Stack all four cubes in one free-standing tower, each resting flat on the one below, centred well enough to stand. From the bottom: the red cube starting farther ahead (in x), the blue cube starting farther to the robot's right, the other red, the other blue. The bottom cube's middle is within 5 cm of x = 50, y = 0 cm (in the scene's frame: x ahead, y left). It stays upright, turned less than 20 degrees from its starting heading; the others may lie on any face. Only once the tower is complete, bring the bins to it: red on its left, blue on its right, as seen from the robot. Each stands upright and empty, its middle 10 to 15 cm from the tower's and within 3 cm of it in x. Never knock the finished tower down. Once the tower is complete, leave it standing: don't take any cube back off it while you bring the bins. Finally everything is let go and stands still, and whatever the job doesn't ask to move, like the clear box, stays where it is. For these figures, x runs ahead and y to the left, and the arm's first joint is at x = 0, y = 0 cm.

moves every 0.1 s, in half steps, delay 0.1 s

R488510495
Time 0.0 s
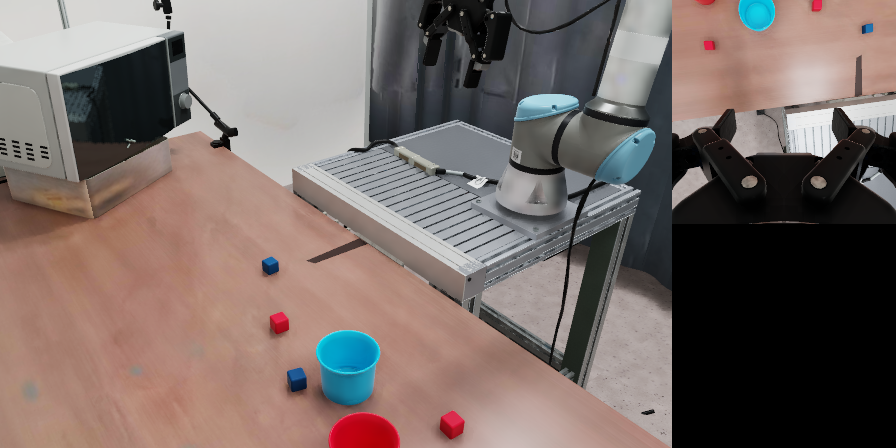C530 R538567463484599502451490587087

R453542483500500498500
R406588468500500494500
R360638461501500492500
R334682465501500490500
R319720480501500488500
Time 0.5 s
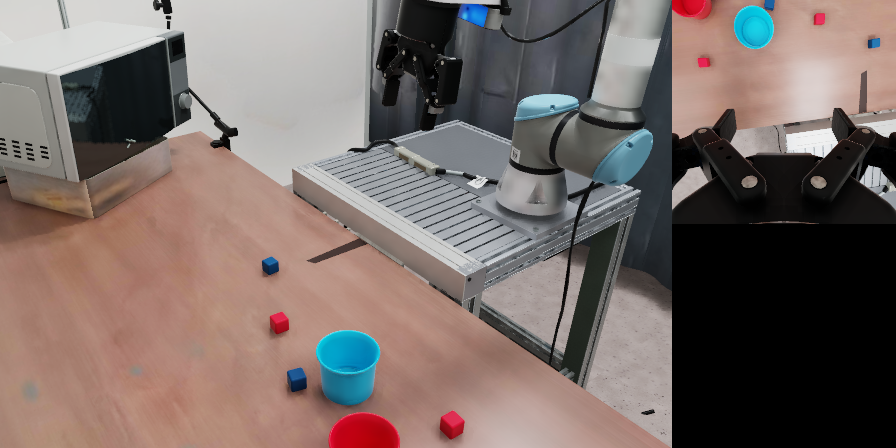C530 R519584457487599502451492587087

R322748500501500488500
R336762523499500488500
R363764541499500488500
R394746553497500490500
R424716557497500492500
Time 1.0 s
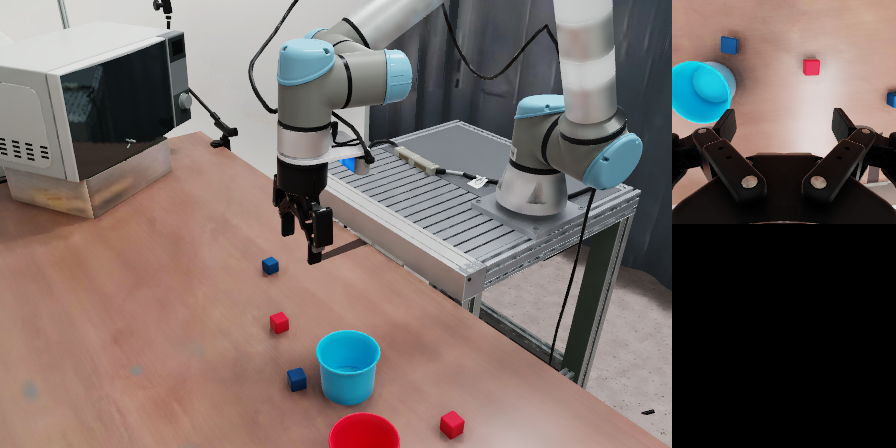C530 R482641460496600502450497587087

R453668551496500494500
R474606534
R491546515
R498512504
hold
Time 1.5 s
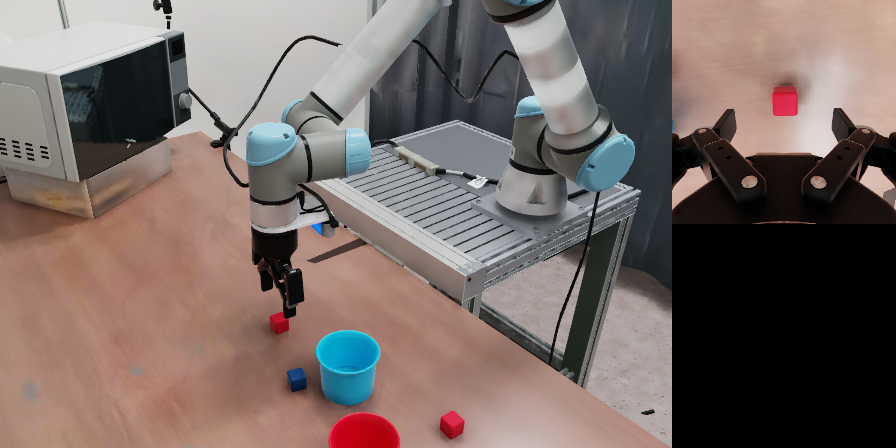C530 R474669468500600500450500587087

hold
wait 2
R500512500500500498468
R500524502500500498468
R498522502500500500470
R498522502500500502487
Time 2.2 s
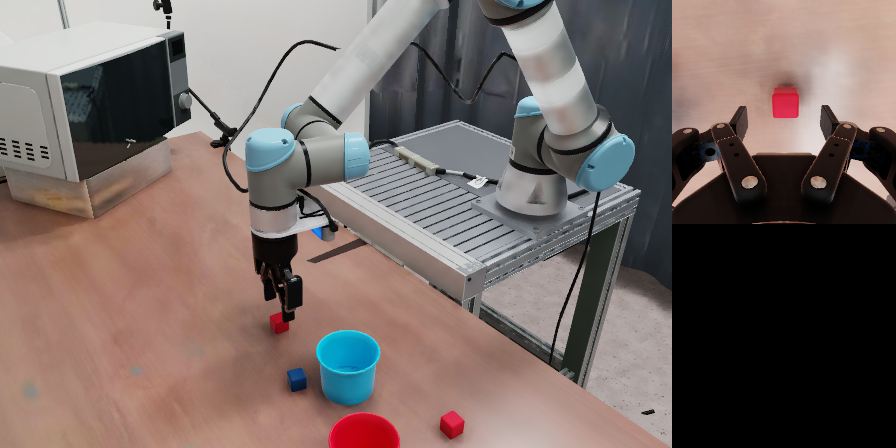C530 R474672469500600500450500587055

R500526502
R500524502
R500524502
R500526502
R500526502
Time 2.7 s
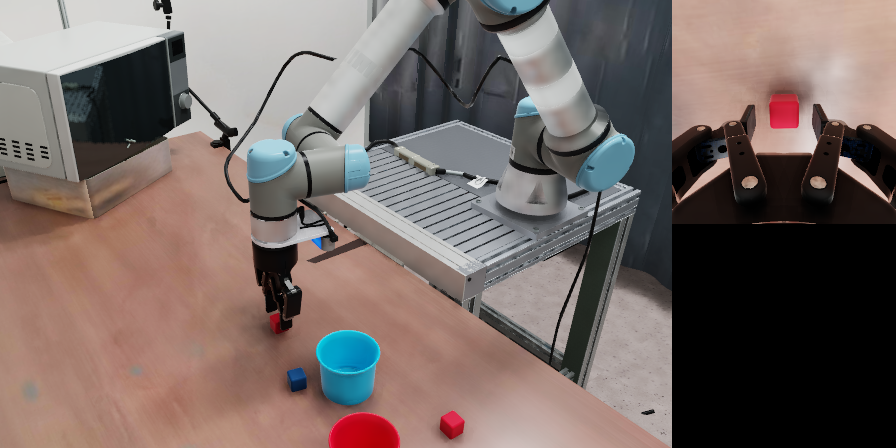C530 R474677469500600500450500587055

R500518502
R500508502
R500504502
R500500500500500500460
R500500500500500500460
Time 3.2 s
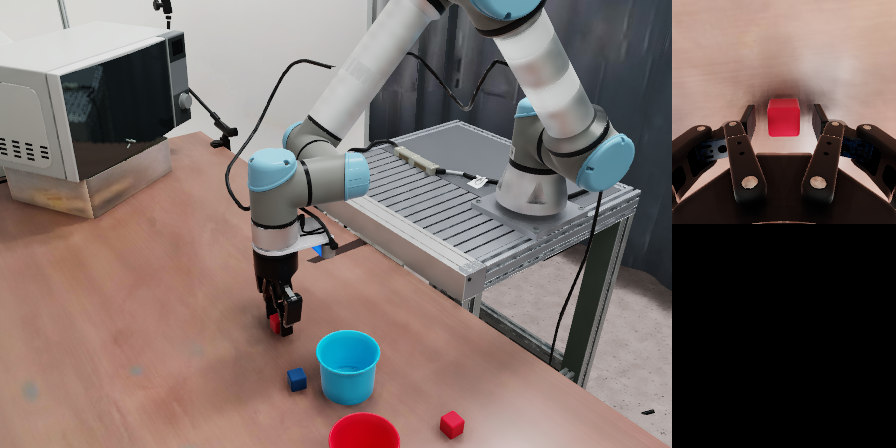C530 R474680469500600500450500587055

R500500500500500500460
R500500500500500500463
R500500500500500500473
R500500500500500500473
R500488500500500500473
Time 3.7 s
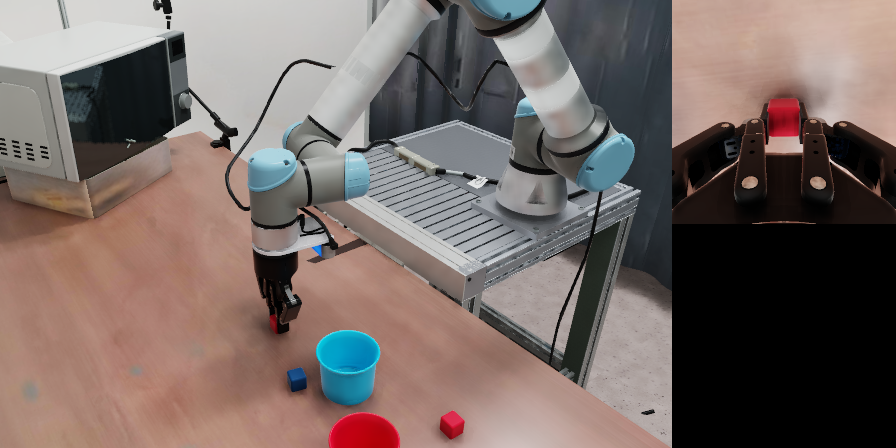C530 R474680469500600500450500587027

R500476500
R531452510
R561436518
R555452516
R524478506
hold
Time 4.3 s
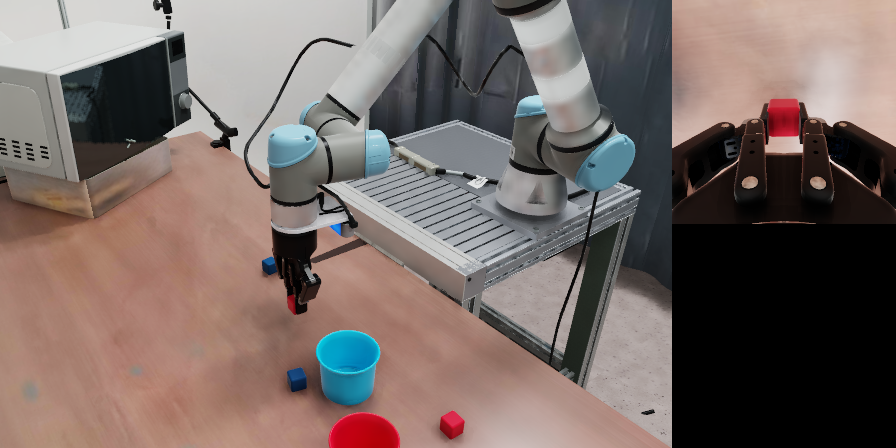C530 R482671471500600500450500587027

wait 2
R528504506
R593518524
R652528542
R644524541
R577510523
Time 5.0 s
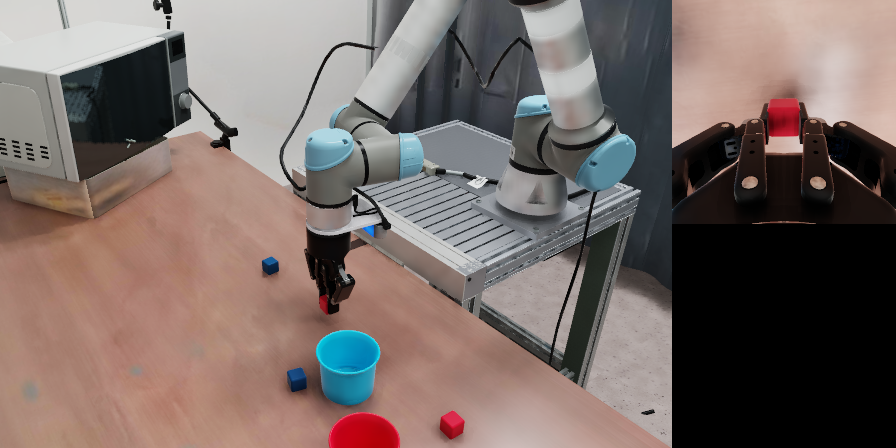C530 R499674476500600500450500587027

R520500505
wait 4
R500510500
R500522500
R500526500
R502520502
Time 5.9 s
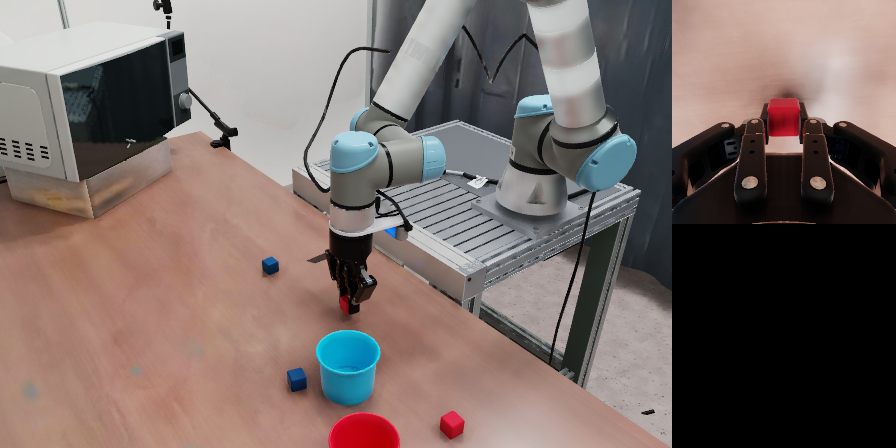C530 R505677478499600500450500587027

R502512502
R502510502
R502508502
R504506502
R504504502500500498529
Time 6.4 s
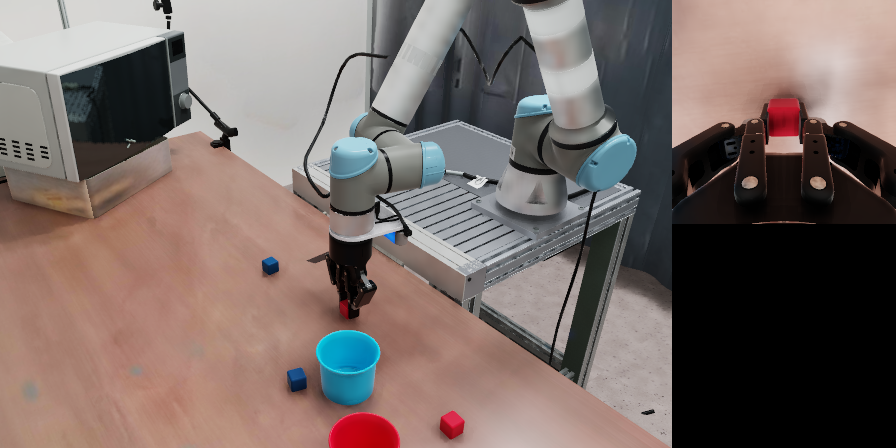C530 R505679478500600500450500587027

R502504502500500498529
R500502500500500498529
R498500498500500500519
R500488498500500500507
R500476500
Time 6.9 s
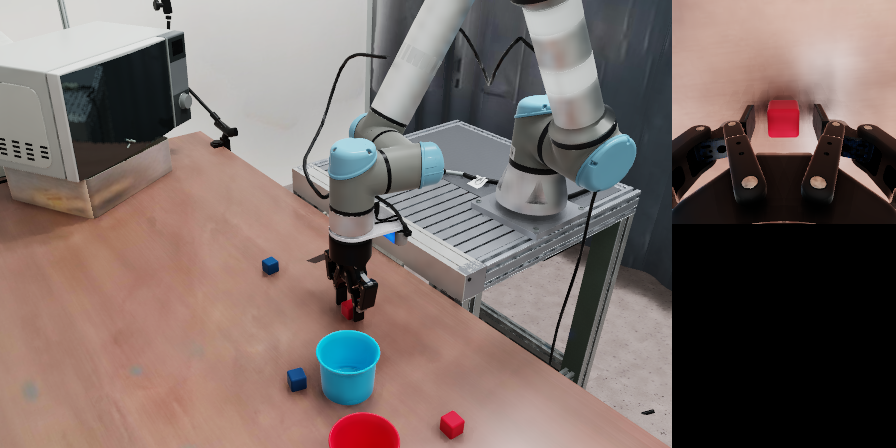C530 R505679478500600500450500587056

R500440500
R498412500
R498430498
R498468500
hold
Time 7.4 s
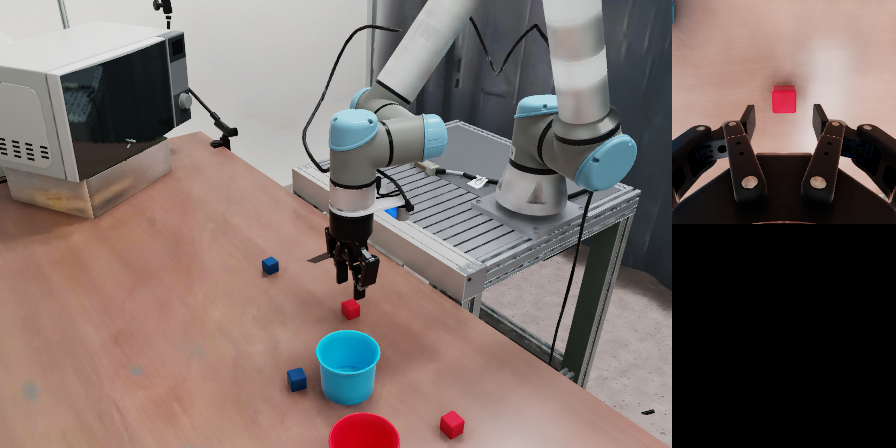C530 R506667478500600500450500587056

hold
R479500511
R429500544500494500500
R366504594500488500500
R327508641500482500500
R323512667500482500500
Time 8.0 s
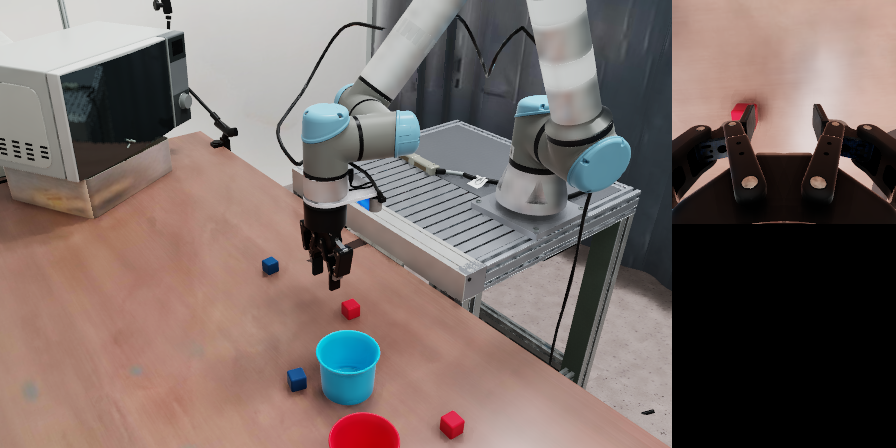C530 R490667489500600500446500584056

R353512661500484500500
R404508618500490500500
R458504557
R489502515
hold
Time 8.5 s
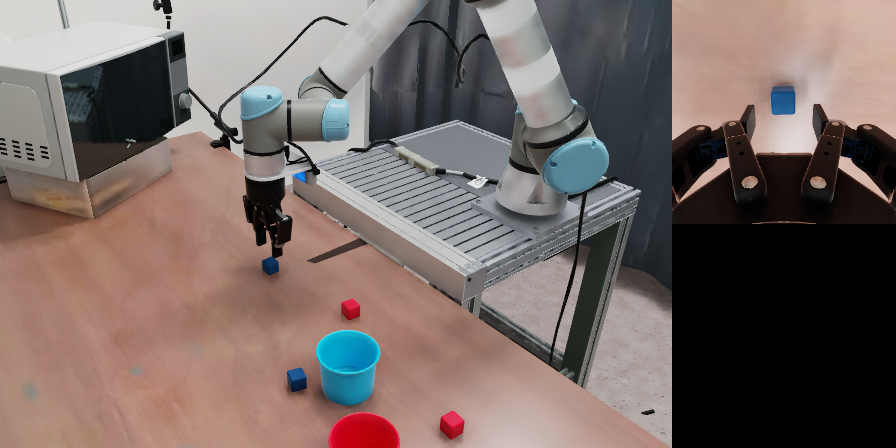C530 R465669515500600500439500579056

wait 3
R500512500
R502524500
R500522500
R504524498
R502526498
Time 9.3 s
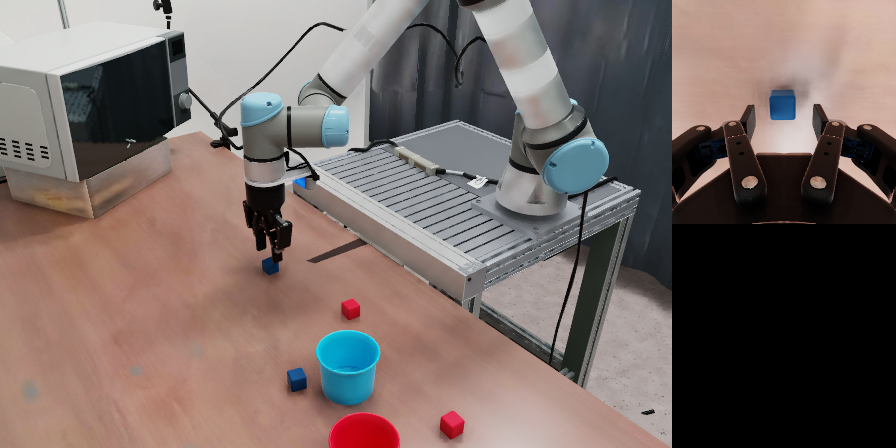C530 R465672515500600500439500579056

R502524498
R502524500
R502528500
R502528500
R502522500
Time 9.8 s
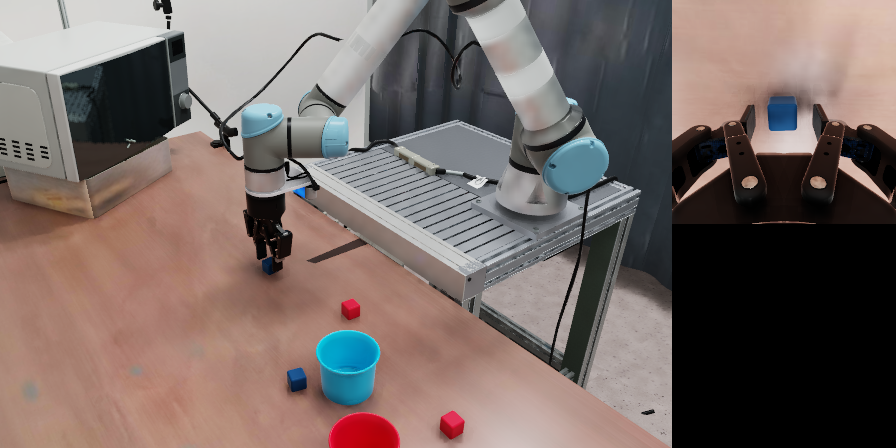C530 R465678515500600500439500579056

R504510500
R504504500
R502500500500500500460
R502498500500500500460
R500498500500500500460
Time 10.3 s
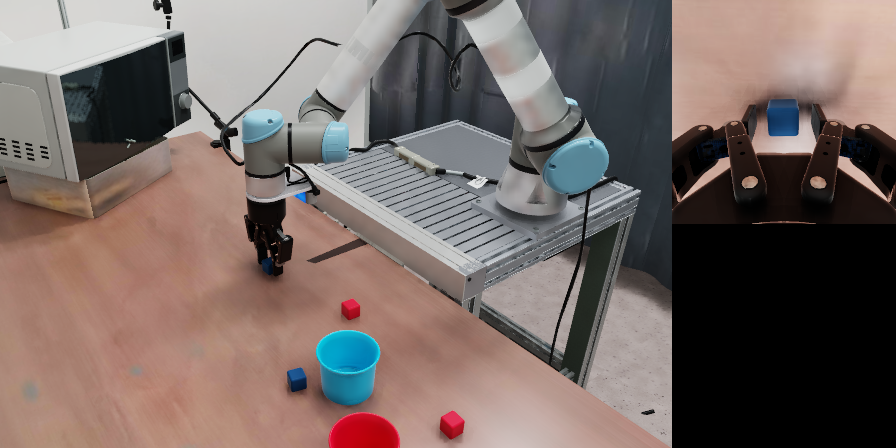C530 R465680515500600500439500579046

R500498500500500500463
R500498500500500500473
R500498500500500500473
R500486500500500500473
R500476500
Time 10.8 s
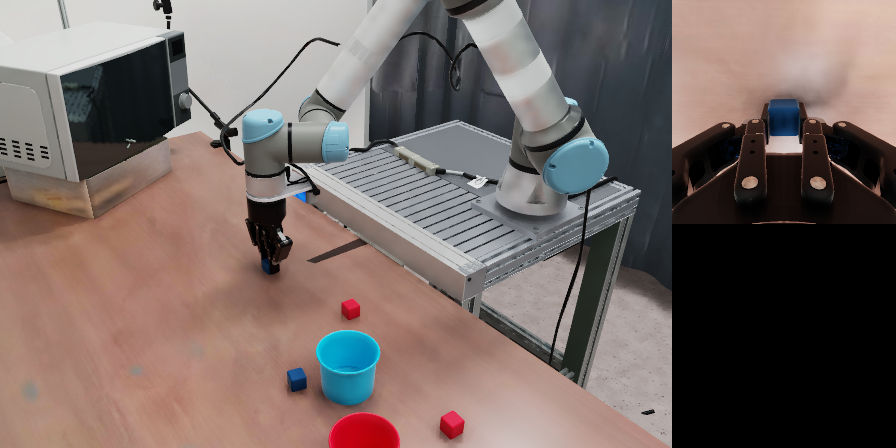C530 R466679515500600500439500579026

R506454466
R512442435
R510456441
R504480476
hold
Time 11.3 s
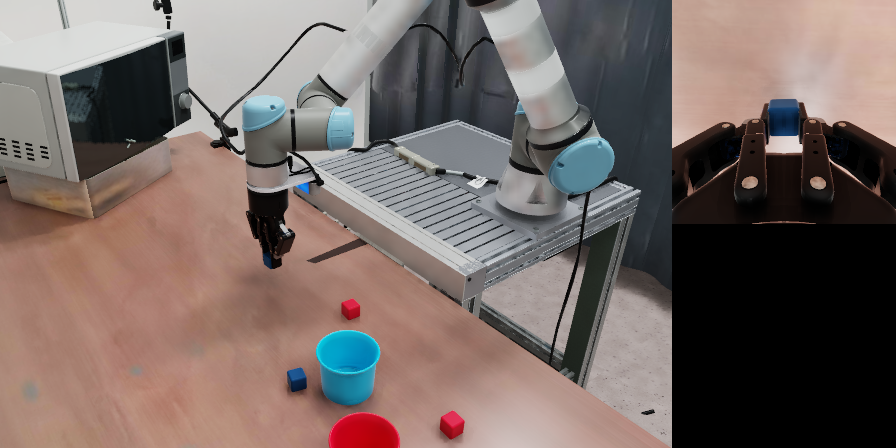C530 R468671507500600500439500579026

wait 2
R513496483
R554490443500506500490
R609482397500512500490
R653476372500518500490
R670476375500518500490
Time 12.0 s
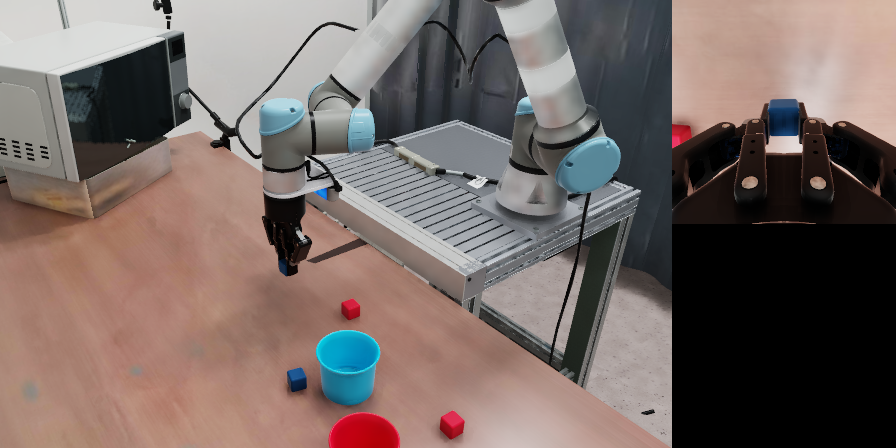C530 R483668492500600500444500583026

R657482400500516500490
R612490437500510500490
R552496471
R514498493
hold
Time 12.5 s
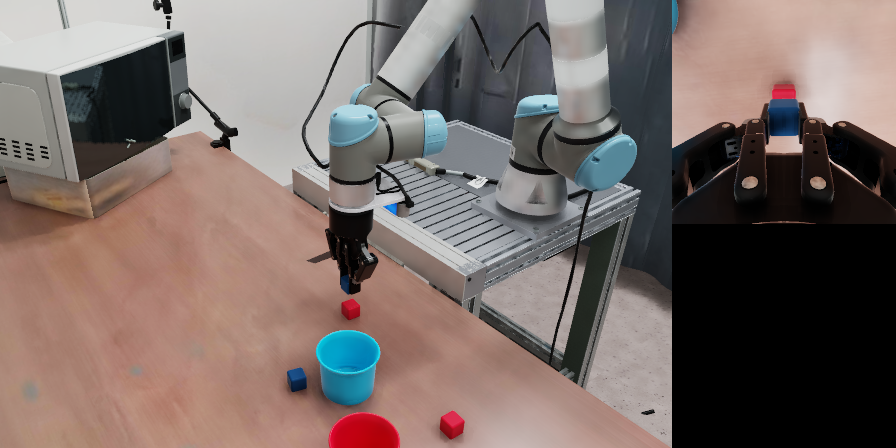C530 R505665478500600500450500587026

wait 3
R500514500
R500526500
R500536500
R502534500
R502526500
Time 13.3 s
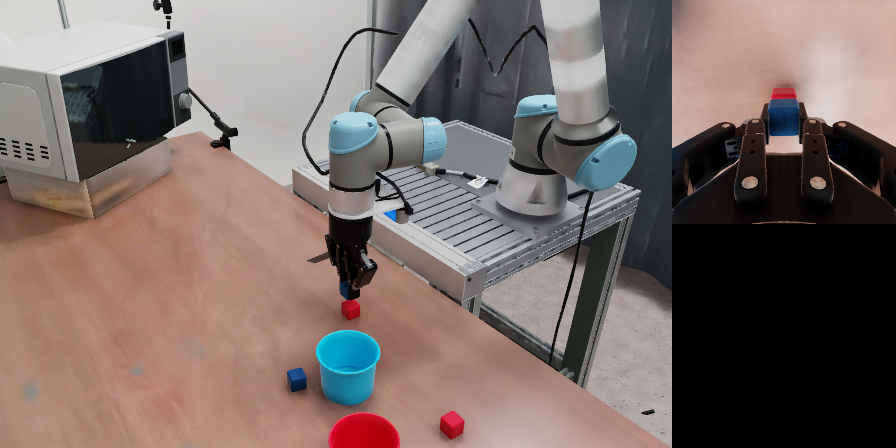C530 R505669478500600500450500587026

R502520500
R502512500
R502510500
R502506500
R502504500
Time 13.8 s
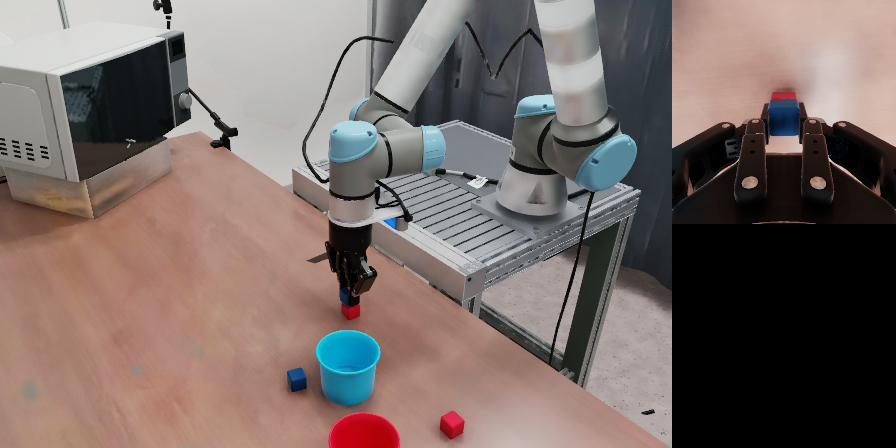C530 R505672478500600500450500587026

R502502500500500500529
R502502500500500500529
R502502500500500500529
R500502500500500500520
R500490500500500500508
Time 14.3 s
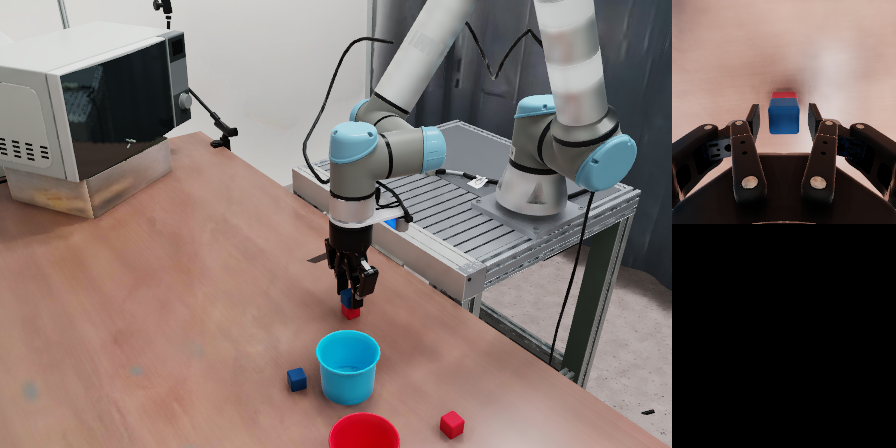C530 R505672478500600500450500587052

R500476500
R502448500
R502428498
R519410487
R535406478
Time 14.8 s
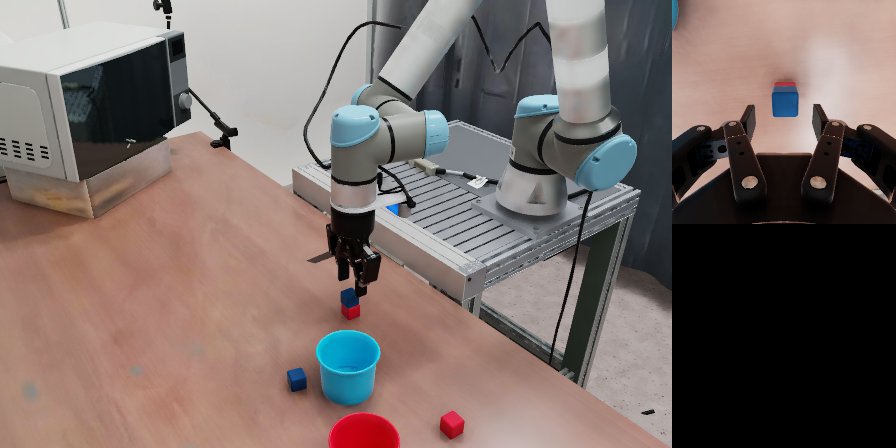C530 R507662478501600500450500587056

R554412467
R562422464
R542452475
R519478489
hold
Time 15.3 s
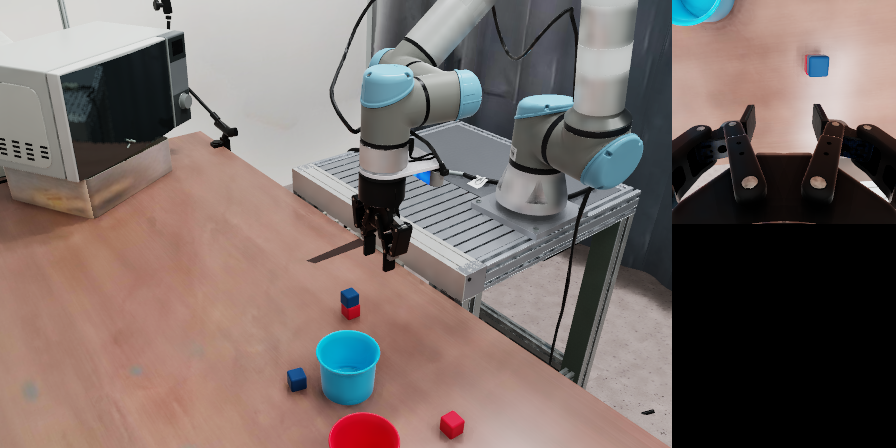C530 R517647472500600500450500587056

hold
R500504474
R508522404
R528548311500496500500
R567578242500494500500
R608598222500492500500
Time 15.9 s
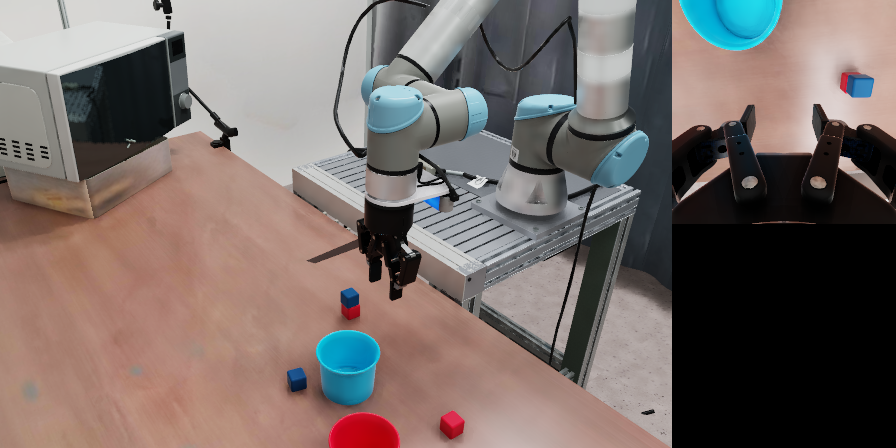C530 R520653451500600500449500586056

R583568325
R585562361
R564544408500498500500
R555538421
R513510483
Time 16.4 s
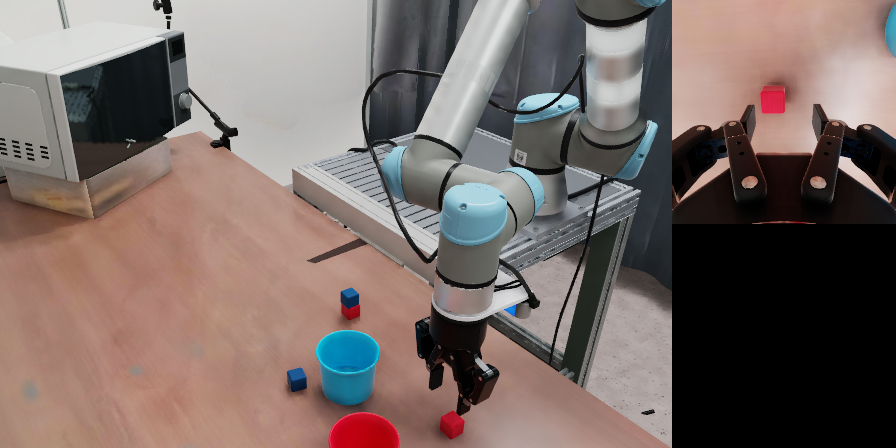C530 R540668412500600500446500584056

hold
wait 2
R500512498
R500524498
R500524498
R500524500
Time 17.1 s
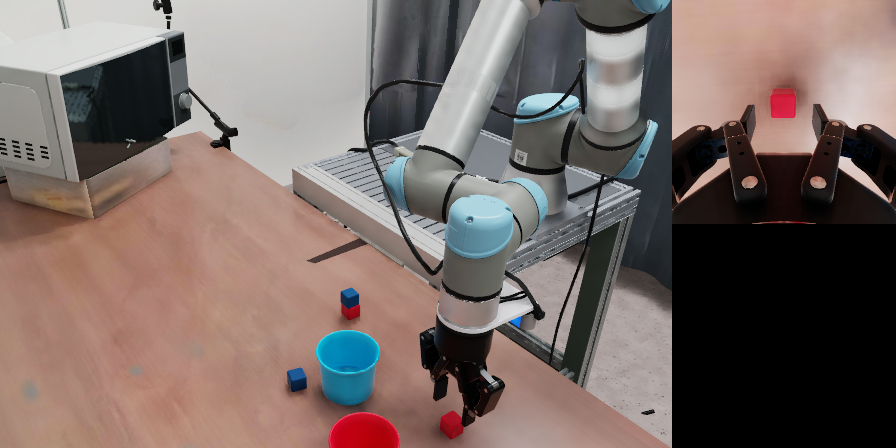C530 R541671410500600500446500584056

R502528500
R502524500
R502524502
R502526502
R502528502
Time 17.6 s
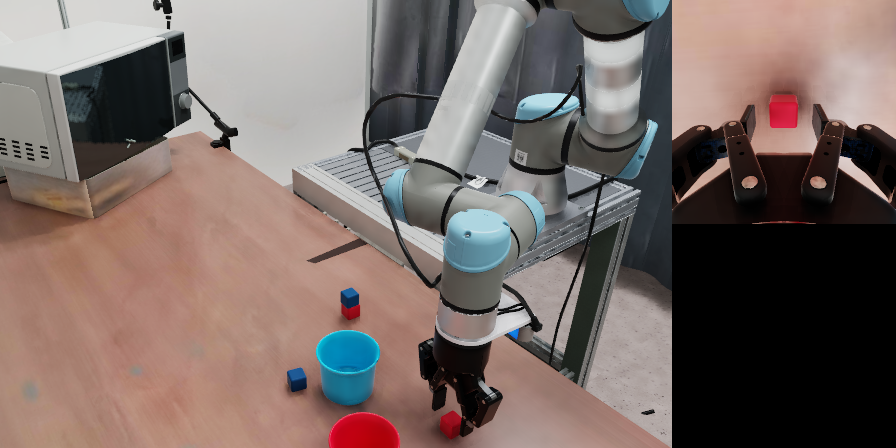C530 R541676410500600500446500584056

R502522500
R502510500
R502504502
R502500500500500500460
R502500500500500500460
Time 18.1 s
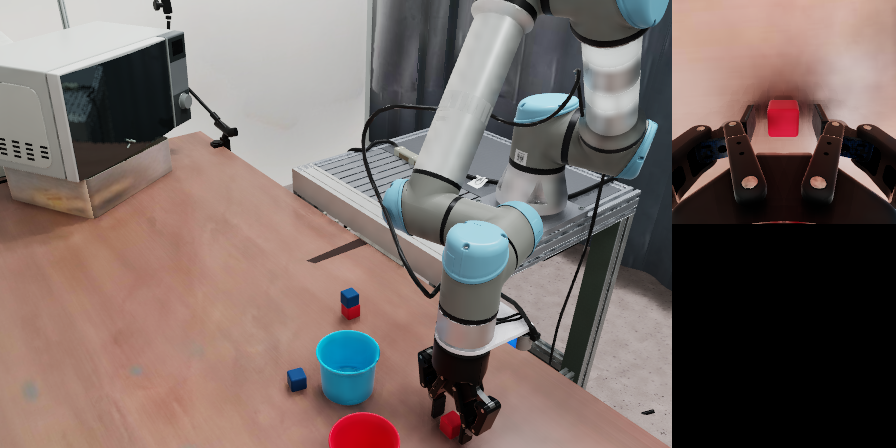C530 R541680410500600500446500584055

R500498500500500500460
R500498500500500500462
R500498500500500500473
R500498500500500500473
R500486500500500500473
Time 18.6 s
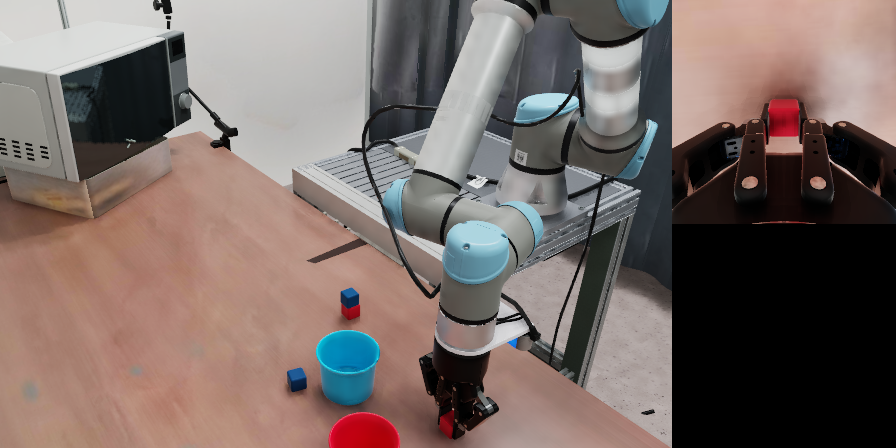C530 R541680410500600500446500584027

R500474500
R504454532
R508442565
R506458559
R502482524
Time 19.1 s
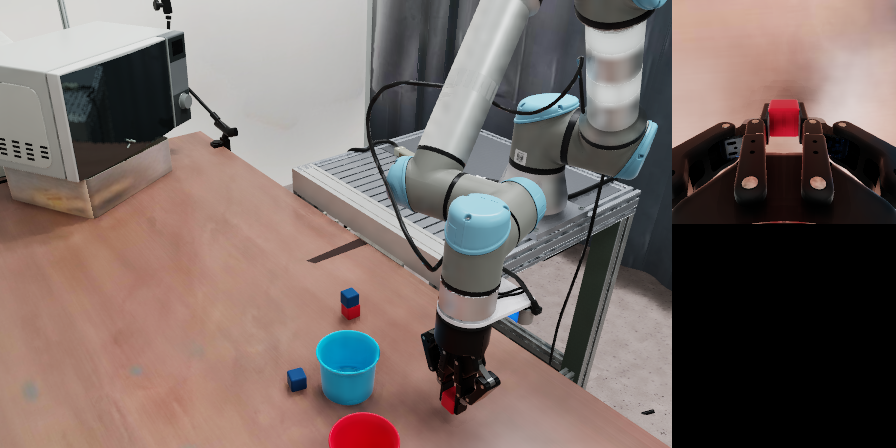C530 R542670419500600500446500584027

hold
hold
R483498515
R444490555
R397478612500502500490
R363466663500504500490
